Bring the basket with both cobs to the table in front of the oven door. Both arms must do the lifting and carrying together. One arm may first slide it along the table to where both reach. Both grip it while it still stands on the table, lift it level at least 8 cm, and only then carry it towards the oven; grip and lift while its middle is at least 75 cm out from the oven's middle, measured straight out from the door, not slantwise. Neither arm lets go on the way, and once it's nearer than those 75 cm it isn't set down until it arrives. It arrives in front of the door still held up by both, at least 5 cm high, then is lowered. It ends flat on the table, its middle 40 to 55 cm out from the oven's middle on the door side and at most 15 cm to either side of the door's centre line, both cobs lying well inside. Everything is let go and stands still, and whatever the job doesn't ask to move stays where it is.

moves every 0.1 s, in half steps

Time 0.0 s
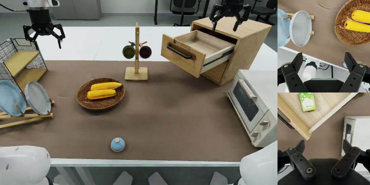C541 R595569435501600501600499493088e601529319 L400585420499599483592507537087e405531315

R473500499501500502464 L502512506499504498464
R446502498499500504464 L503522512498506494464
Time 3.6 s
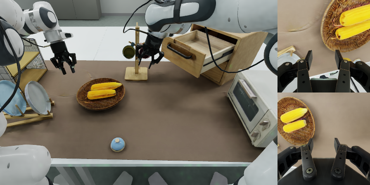C541 R506612431470595501595530489052e587533328 L404628439523592469597475496051e401542344

R455550494500506508500 L509524525501510487500
R453556494500506508500 L509526525501510487500
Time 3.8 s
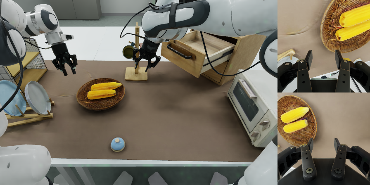C541 R502617430468595501594531489052e586534330 L404631440524592468596473494051e400543346

R451560497499506511500 L509528525501512487500
R445568496499506511500 L509532526502514485500
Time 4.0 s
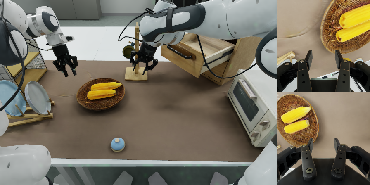C541 R498621430466594501593533488052e584535331 L404634441525591467595471491051e400545348

R458554497500504508500 L509524525501510489500
R458558497500504506500 L511528524502508491500
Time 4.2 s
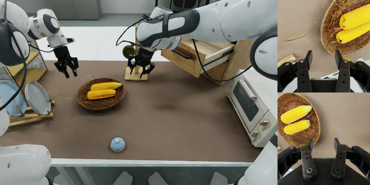C541 R496625430465594501593535488052e583536333 L405636442526590466595469489051e399546349

R456562498 L510530522502506491500
R454568498 L512532522502506493500
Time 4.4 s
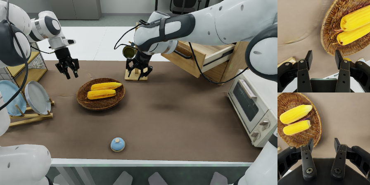C541 R492631430464593501593535488052e581537335 L405639443526590465594468488051e399547351

R462556498 L512526520502504493500
R466552499 L511524516502502493500
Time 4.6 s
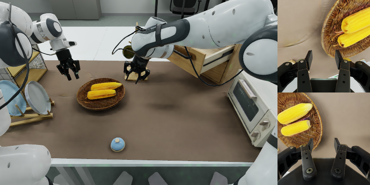C541 R489636430464593500593536488052e580539337 L406641443526590465594468488051e399548352

R473544501 L510520514503502495500
R476538502 L509516510503502495500
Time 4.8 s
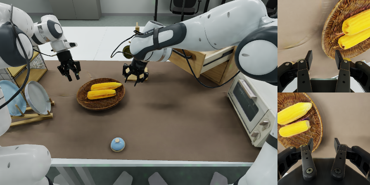C541 R488639430464593500593536488052e578540339 L406643444526590465594468488051e399549353

R478532502 L510514508503502495500
R480526501 L510512506503502495500
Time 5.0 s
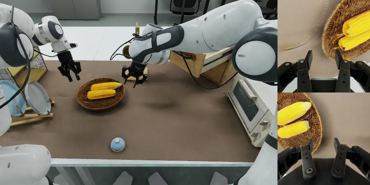C541 R487642430464593500593536488052e578541340 L406644444526590465594468488051e399549353

R482520501 L509510504503502495500
R482516503 L509510504503502495500
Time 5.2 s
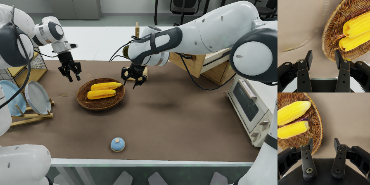C541 R486644429464593500593536488052e577542340 L406645444526590465594468487051e399549354

R484514502 L509510502503502495500
R485514504 L511510501
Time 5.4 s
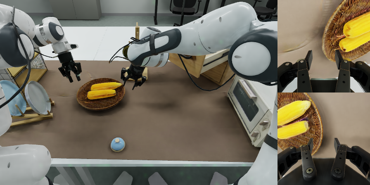C541 R485645429464593500593536488052e577542341 L406646444526590465594468487051e399549354

R483516505 L511510501
R485510504 L511508501
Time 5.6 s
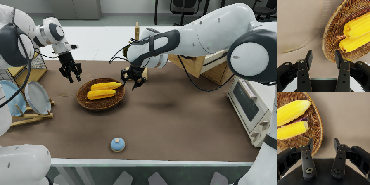C541 R485646429464593500593536488052e576543341 L407646444526590465594467487051e399550354

R487506506 L509504502
R489500505 L509502502
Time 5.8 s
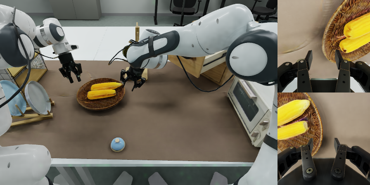C541 R484647429464593500593536488052e576543342 L407647444527590465594467487051e399550354

R491496507 L509500502
R491496507 L509500502
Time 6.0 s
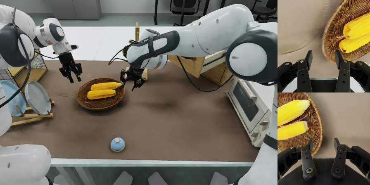C541 R484647429464593500593536488052e576543342 L407647444527590466593467487051e399550354

R491496505 L506500500
R491498505
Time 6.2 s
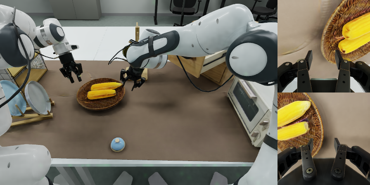C541 R484647430464593501592536487052e576543342 L408647445528590466593466486051e399550354

R492500502
R496500501
